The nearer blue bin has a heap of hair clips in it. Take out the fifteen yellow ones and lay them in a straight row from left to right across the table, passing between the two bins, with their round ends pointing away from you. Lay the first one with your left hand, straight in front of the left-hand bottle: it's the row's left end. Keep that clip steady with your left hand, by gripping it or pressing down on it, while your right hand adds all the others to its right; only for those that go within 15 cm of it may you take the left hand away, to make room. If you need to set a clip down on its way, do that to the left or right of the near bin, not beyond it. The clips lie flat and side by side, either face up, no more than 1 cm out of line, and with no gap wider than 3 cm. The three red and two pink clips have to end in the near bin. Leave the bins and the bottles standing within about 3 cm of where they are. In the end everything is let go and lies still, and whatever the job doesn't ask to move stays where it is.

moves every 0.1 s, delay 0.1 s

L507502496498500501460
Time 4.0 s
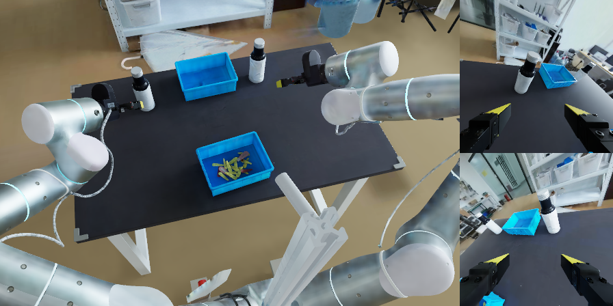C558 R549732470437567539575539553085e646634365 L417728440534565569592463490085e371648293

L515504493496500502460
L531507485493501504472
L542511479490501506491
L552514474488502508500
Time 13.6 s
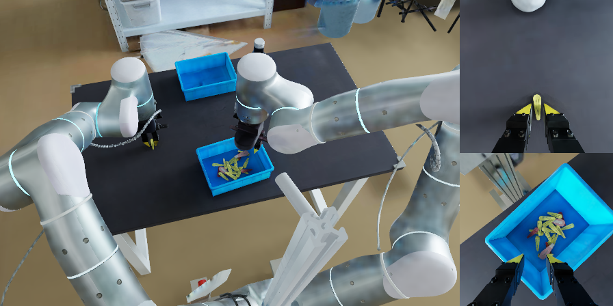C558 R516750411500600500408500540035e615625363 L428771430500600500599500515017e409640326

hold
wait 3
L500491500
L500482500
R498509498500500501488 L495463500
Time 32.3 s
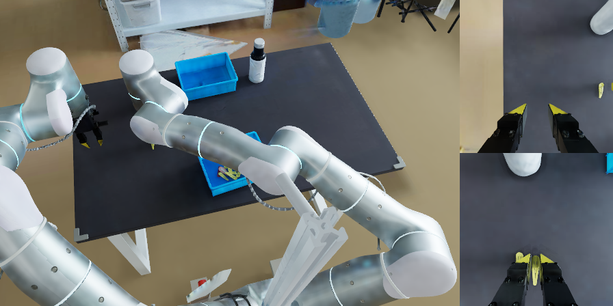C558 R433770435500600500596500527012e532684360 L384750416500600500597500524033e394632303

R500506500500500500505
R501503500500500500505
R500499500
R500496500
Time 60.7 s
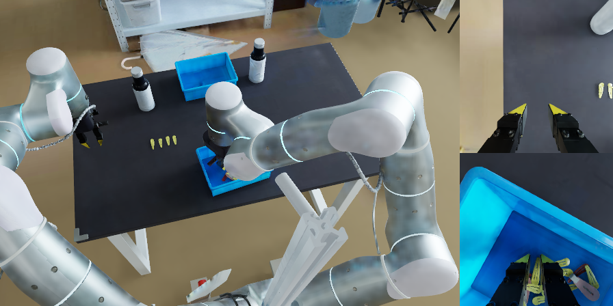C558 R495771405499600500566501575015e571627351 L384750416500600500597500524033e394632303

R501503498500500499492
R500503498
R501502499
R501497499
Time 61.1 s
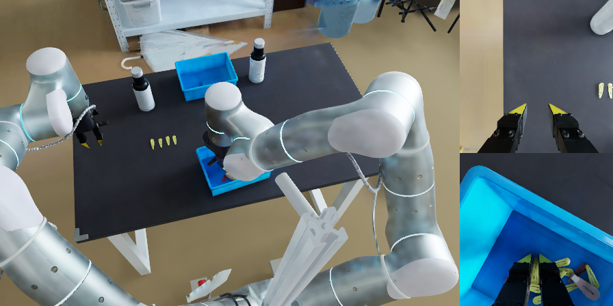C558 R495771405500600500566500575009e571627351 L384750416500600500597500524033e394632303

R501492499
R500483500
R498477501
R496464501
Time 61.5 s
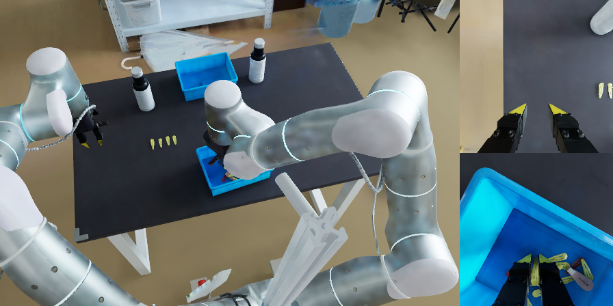C558 R496768404502600499566500575009e574625349 L384750416500600500597500524033e394632303

R495453502
R493456503
R492465503501500503500
R496482501
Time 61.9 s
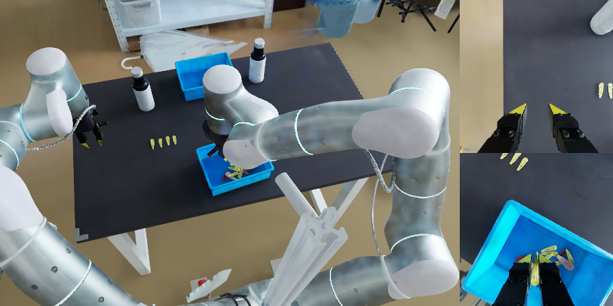C558 R496754405501600499566500575009e580621346 L384750416500600500597500524033e394632303

R497492500
R498498500
R498499500
hold
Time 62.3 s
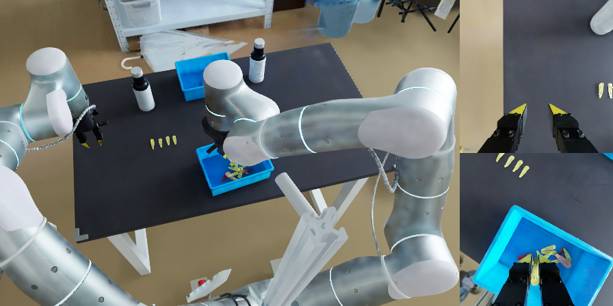C558 R495751405500600500566500575009e582620346 L384750416500600500597500524033e394632303

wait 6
R496500503500493500500
R492500505500487500500
R484500512500475500500
R477501517500465500500
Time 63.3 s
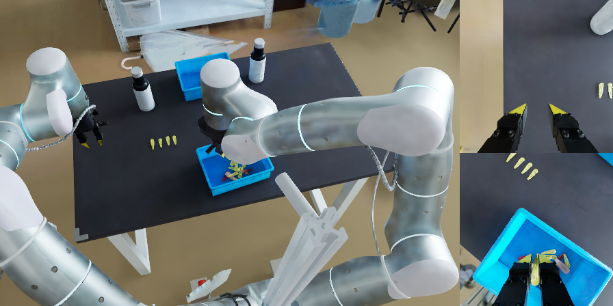C558 R493750406501600500552500585009e582621349 L384750416500600500597500524033e394632303

R470501521499459501500
R467502523499455501500
R464502524499455501500
R464502524499454501500
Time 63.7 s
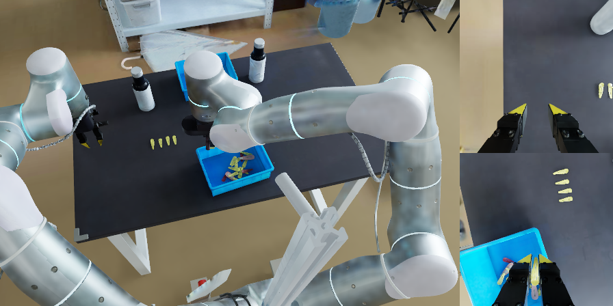C558 R482750415501600501488499599009e580629360 L384750416500600500597500524033e394632303

R463502523499455501500
R464502523499455501500
R463502523499454501500
R463503523498455501500
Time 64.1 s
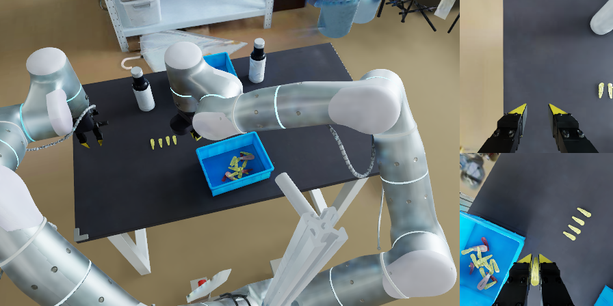C558 R469750424502600501424501565009e575641371 L384750416500600500597500524033e394632303

R465508522498455502500
R467514521499455502500
R479534513499460501500
R487551506499464500500
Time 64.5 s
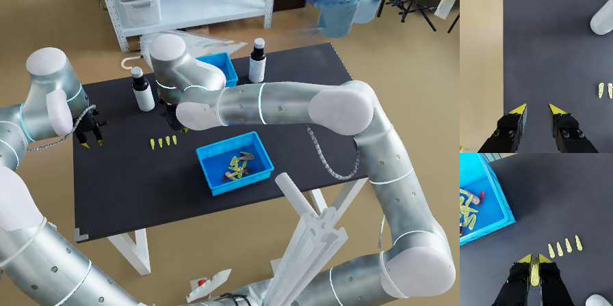C558 R457753433500600501400500499009e568655378 L384750416500600500597500524033e394632303

R498552500498480499500
R501544497498495499500
R502526499
R502518500
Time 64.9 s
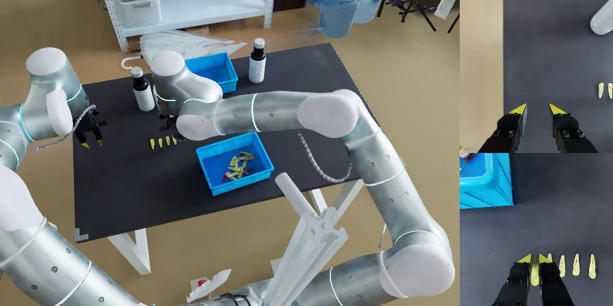C558 R455769433500600500404500473009e565665382 L384750416500600500597500524033e394632303

R502509501501500500505
R502504501501500500505
R503500500
R502496502
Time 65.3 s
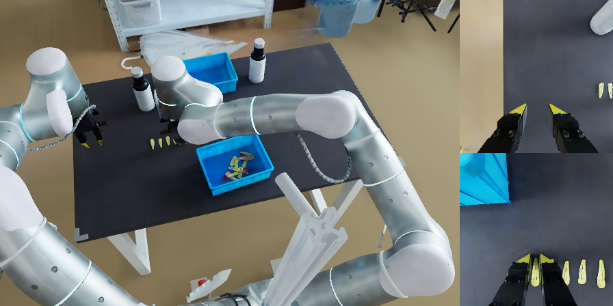C558 R455772433500600500404500473012e565666383 L384750416500600500597500524033e394632303

R501497502
R501498501
hold
hold
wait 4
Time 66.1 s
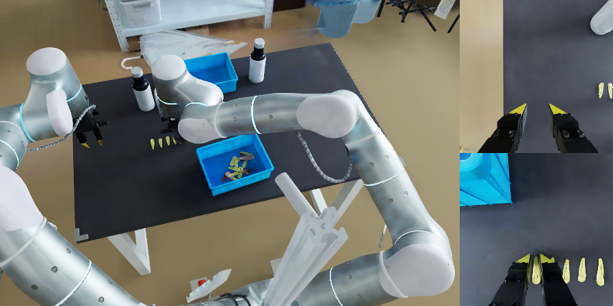C558 R455771433500600500404500473012e565666383 L384750416500600500597500524033e394632303

hold
R500492500
R500483500
R499463500500505500500
R498447500500509501500
R514447493501518502522
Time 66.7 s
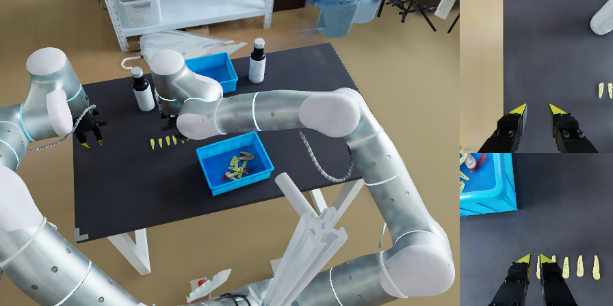C558 R457764433502600499403502478012e567661381 L384750416500600500597500524033e394632303

R535457483501527502522
R556478474500528500511
R566493471500528499500
R570500468500527498500
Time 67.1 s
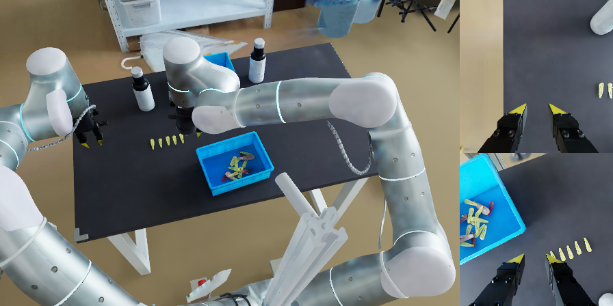C558 R470750426499600500402499519033e581646377 L384750416500600500597500524033e394632303

R571501467499527499500
R564499470499525499500
R560499473500522499500
R542499480500516499500
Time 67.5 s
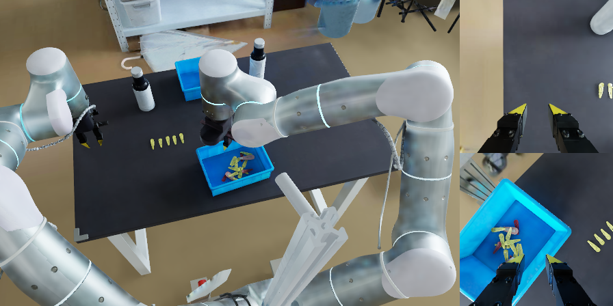C558 R494750414499600500418500557033e600633371 L384750416500600500597500524033e394632303

R530500486500509499500
R514500494500504500500
R506500498
hold
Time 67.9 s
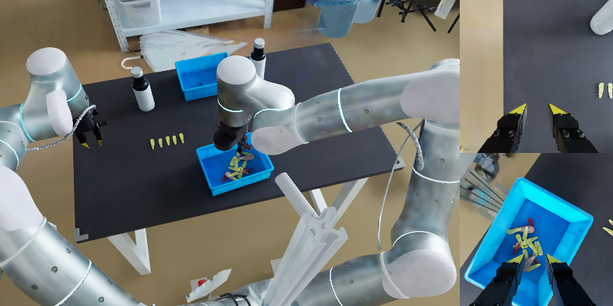C558 R504750409500600500425500566033e608628367 L384750416500600500597500524033e394632303

hold
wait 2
R499502499500507500484
R498504498500514500484
R497510494500527500491
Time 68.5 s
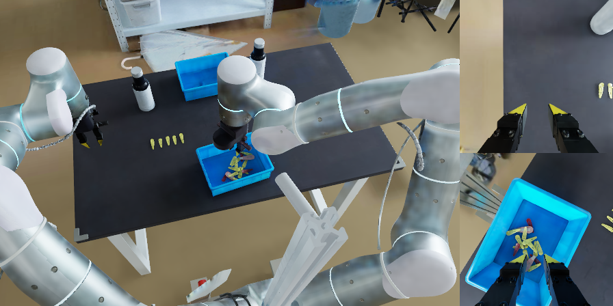C558 R504750409500600500431500572023e607628367 L384750416500600500597500524033e394632303

R496515492500538500500
R497519491500542498500
R497520491500546498500
R496521491500543498500
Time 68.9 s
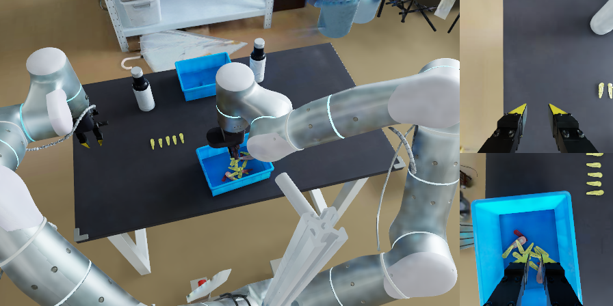C558 R502755407499600500485500599018e599626363 L384750416500600500597500524033e394632303

R497522492500540498500
R499525495501524499500
R501527497501507498500
R504524498500502498500
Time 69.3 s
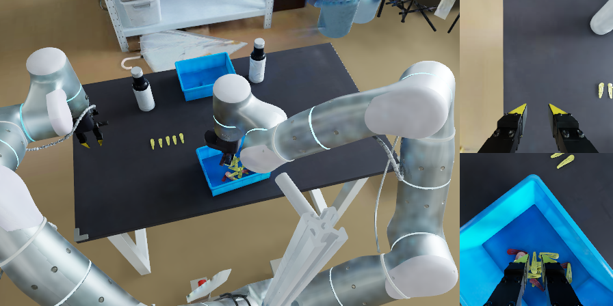C558 R499763404499600500532500595018e588625358 L384750416500600500597500524033e394632303

R502519499
R502512499
R503508499
R501505500499500499489
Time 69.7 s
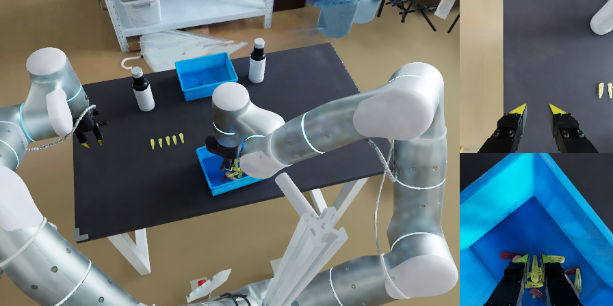C558 R500769404500600500532500595018e584626359 L384750416500600500597500524033e394632303

R501504500499501500489
R499502500
hold
R501492499
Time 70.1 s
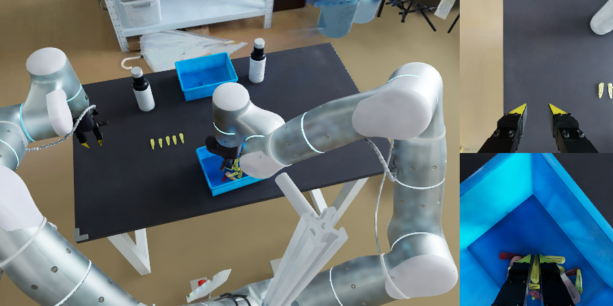C558 R500770404500600500533500594009e585627359 L384750416500600500597500524033e394632303

R501483499
R498464501
R495451501
R491452502
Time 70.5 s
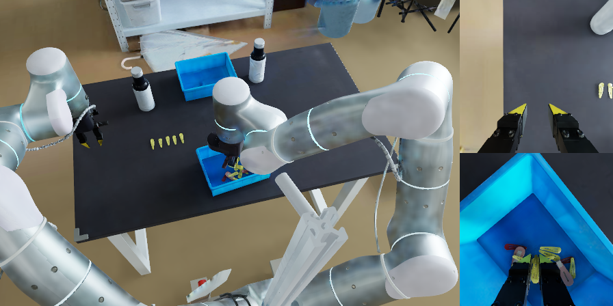C558 R503762403502600499533501594009e589624357 L384750416500600500597500524033e394632303

R492461502
R495479501
R496491501
R498498500
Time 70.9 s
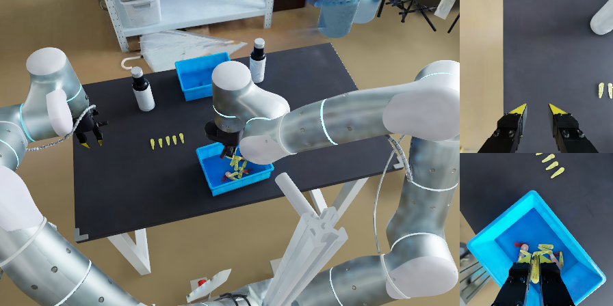C558 R501751404500600500533500594009e595621355 L384750416500600500597500524033e394632303

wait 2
R494499503500493500500
R490499507500486500500
R480500516500475500500
R473502523500465500500
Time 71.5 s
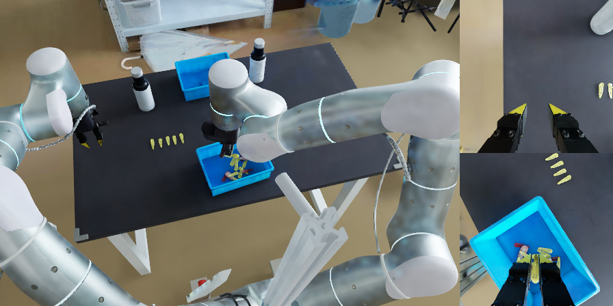C558 R498750406500600500516500599009e594623357 L384750416500600500597500524033e394632303

R465502528500459501500
R461503530499455501500
R459503531499454501500
R458503532499454501500
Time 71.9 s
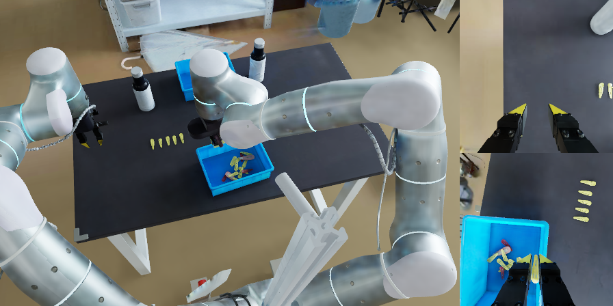C558 R486750416501600501450500587009e588632367 L384750416500600500597500524033e394632303

R458503531499455501500
R457503531499455501500
R460508529499455501500
R461513528499455502500
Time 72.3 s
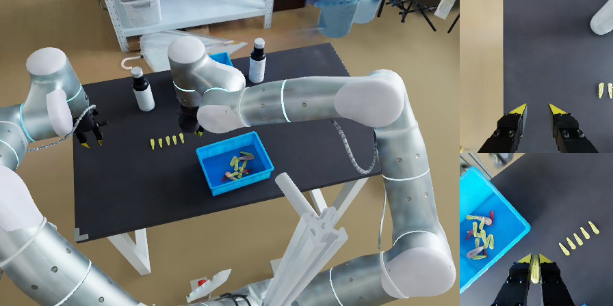C558 R471750429502600501405501530009e580646377 L384750416500600500597500524033e394632303

R473534518499460501500
R484553509499467501500
R496555500498481499500
R502546498498495498500
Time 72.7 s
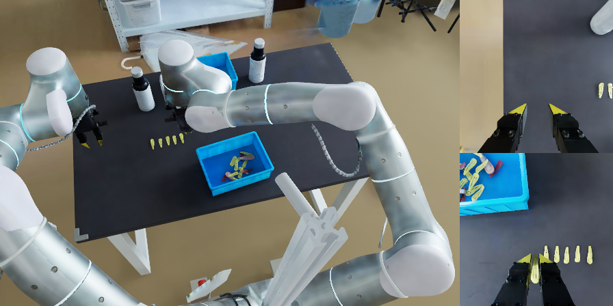C558 R461761436499600501403500474009e572659383 L384750416500600500597500524033e394632303

R501528500
R502518501
R502510501500500500505
R502505500500500500505
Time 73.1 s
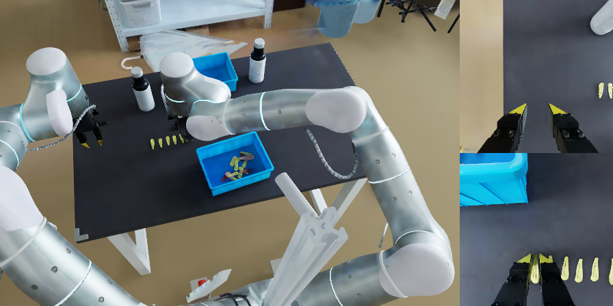C558 R461771435500600500404500471010e570664385 L384750416500600500597500524033e394632303

R502501500
R501498501
R501498501
hold
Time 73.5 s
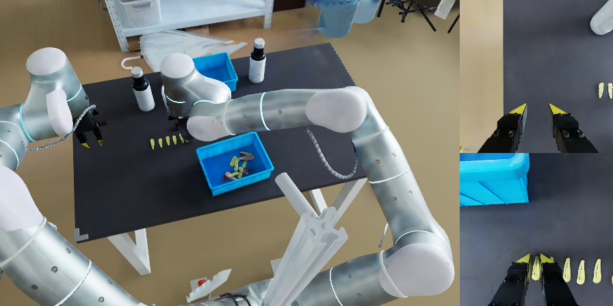C558 R462771435500600500404500471013e571664385 L384750416500600500597500524033e394632303

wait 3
R500492500
R500485500
R499467501500504500500
R498453501500508501500
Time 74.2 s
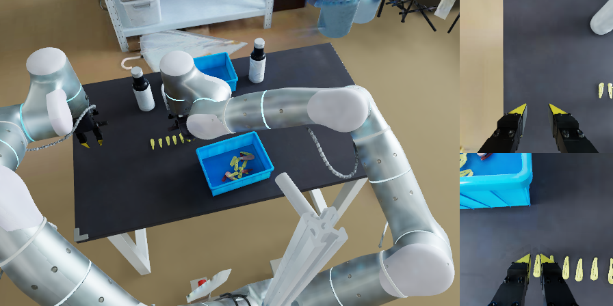C558 R463768435501600500404501473013e572662384 L384750416500600500597500524033e394632303

R511449493501518502521
R528454483501526501521
R548474473501528500511 L508503503
R557491469501529500500 L517505506
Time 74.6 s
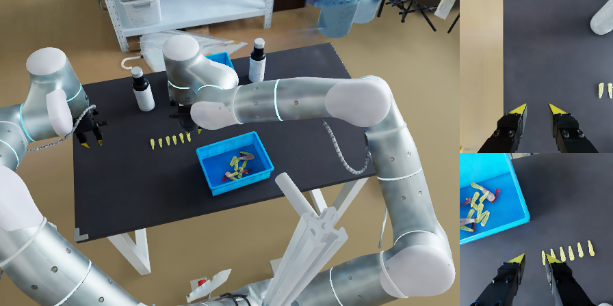C558 R468751430499600500400499505033e580650380 L384750416500600500597500525033e394632304

R565501464500529498500 L537511512
R566503464499529498500 L553515516
R558501467500525499500 L567519519
R553500471500523499500 L571521521
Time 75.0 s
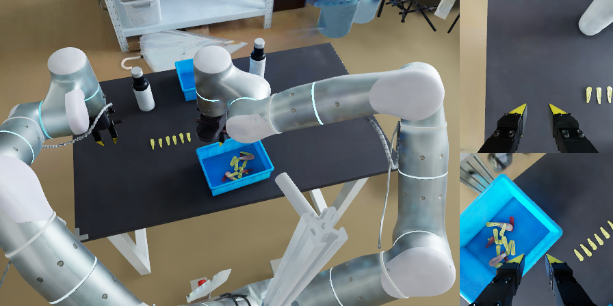C558 R490750417499600500413499549033e598636374 L398754421500600500596500526033e398633309

R539501479500516499500 L568520520
R527501486500509499500 L563519519
R514501493500504499500 L546513515
R505500498 L531508511
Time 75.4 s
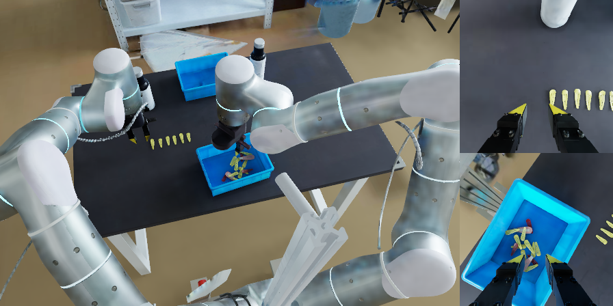C558 R503750409500600500425500566033e608630369 L422762429500600500597500525033e406636320

L514503506
L505500503
L501499502
hold
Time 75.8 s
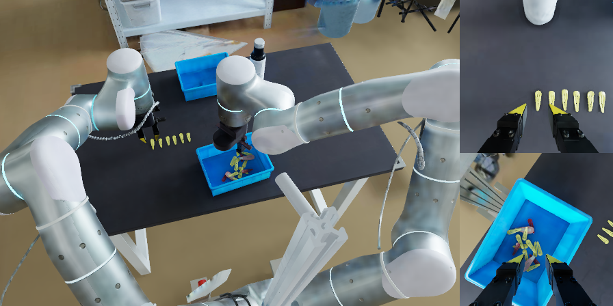C558 R504750409500600500425500566033e609629368 L427763430500600500597500524033e408638323

hold
hold
hold
L500505503500502500485
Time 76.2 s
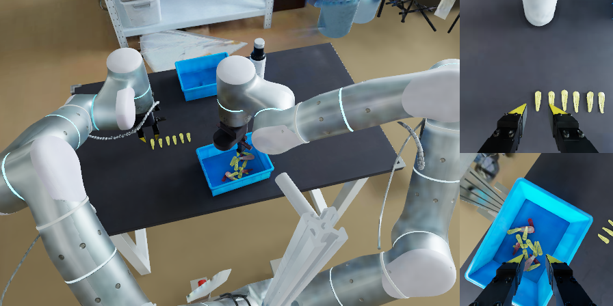C558 R504750409500600500425500566033e609629368 L428763431500600500597500524033e408638324

L499511505500503500485
L498518505500503500493
L498521504
L499519501
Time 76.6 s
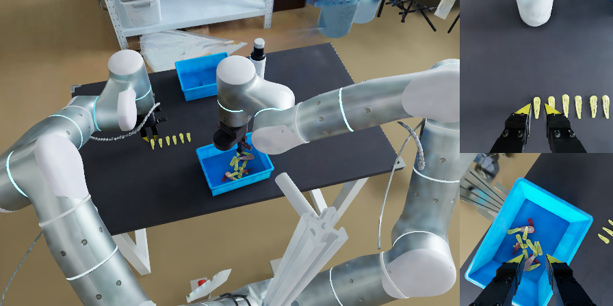C558 R504750409500600500425500566033e609629368 L427767433500600501598499521019e408640326

L499515500
L499511499
L499508499
L499505499
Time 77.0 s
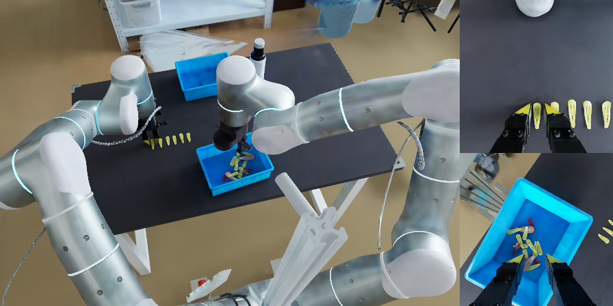C558 R504750409500600500425500566033e609629368 L427772433500600500598500521019e408643328

L499503499
L499503498
L499503498
L499503498
L499503498
L499503498
L499502498
L499502498
L499503498
L499503498
L499502498
L499502498
R501500500500495500500 L499502498
R501500501500490500500 L499502498
R502500503500481500500 L499502498
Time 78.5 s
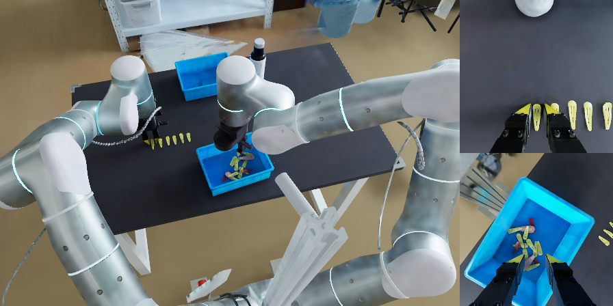C558 R504750409501600500421500562033e609629369 L427772434500600501598499521019e408643329

R503500505500473501500 L499502498
R503500505499471501500 L499502498
R504500505499471500500 L499502498
R502499504500479501500 L499502498
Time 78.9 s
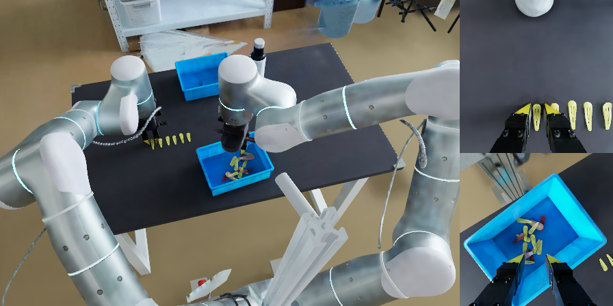C558 R505751411501600500403501525033e612632371 L427772434500600501598499521019e408643329

R501498503500487501500 L499502498
R501499501500494501500 L499502498
L499502498
L499502498
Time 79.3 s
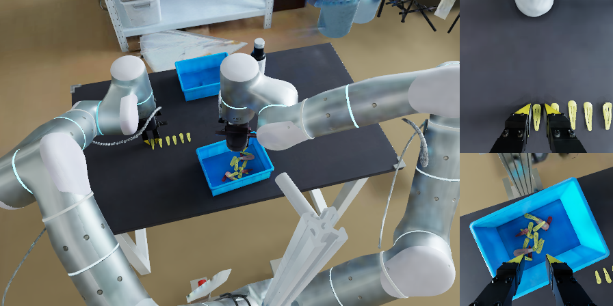C558 R506750412500600500400500508033e614633373 L427772434500600501598499521019e408643329

L499502498
L499502498
L499502498
L499502498
L499502498
L499502498
L499502498
L499502498
L499502498
L499502498
L499502498
L499502498
R500508498500500500488 L499501498
R500515496500500500488 L499500498
R502532492499500498493 L499501498500501500489
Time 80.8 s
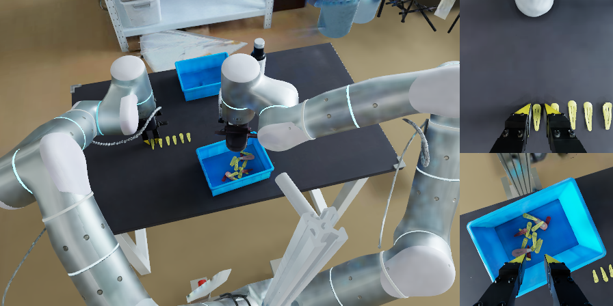C558 R505751412499600501400499508026e614634373 L427772434500600501598499521019e408643329

R503544490 L499501498500501500489
R504542492 L500501498499500500495
R506534495 L500501498
R504523499
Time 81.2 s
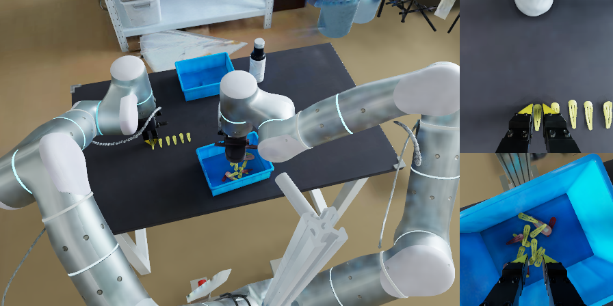C558 R505764409500600500400499508022e610637376 L427772433500600500598500520012e408643328

R503517499
R502512499 L500501499500500500505
R502508500
R502505500500501500485
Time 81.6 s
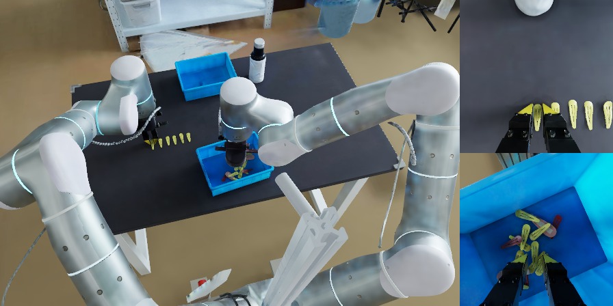C558 R505769409500600500400500508022e608638378 L427772433500600500598500520012e408643328

R502503500500501500485
R502502500500500499494
R502502500
R502496500
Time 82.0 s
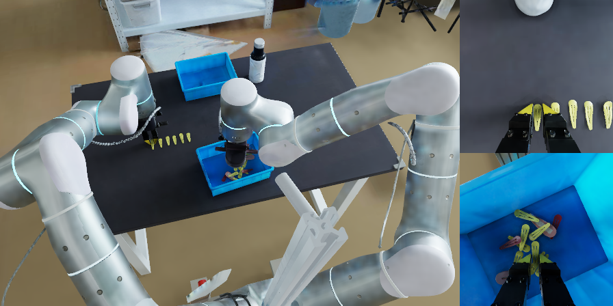C558 R505769409500600500400500509010e608638378 L427772433500600500598500520012e408643328

R502490500
R500478501
R496468501
R493459502
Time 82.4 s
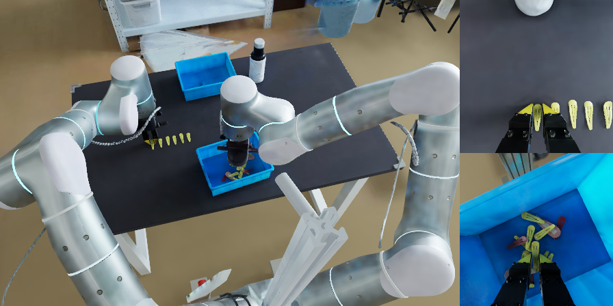C558 R507766408502600499400502509010e609637376 L427772433500600500598500520012e408643328

R493455502
R493463503
R493472503
R496485501
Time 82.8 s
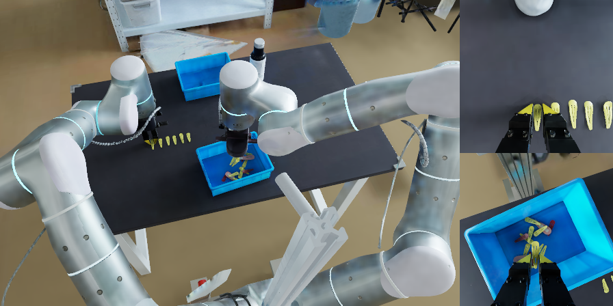C558 R506753409501600500400501509010e613633373 L427772433500600500598500520012e408643328

R497492501
R498496500
R498497500
R498498500
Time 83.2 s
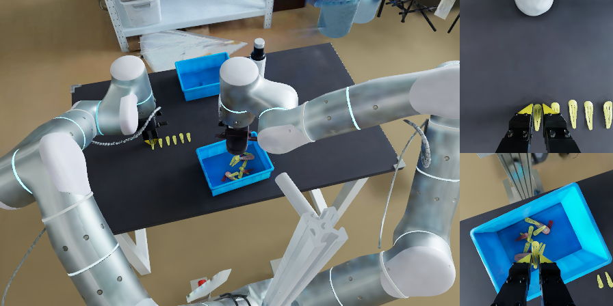C558 R506751409501600500400501509010e614632372 L427772433500600500598500520012e408643328

hold
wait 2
R497500503500506500500
R493500505500512500500
R486501511500523500500
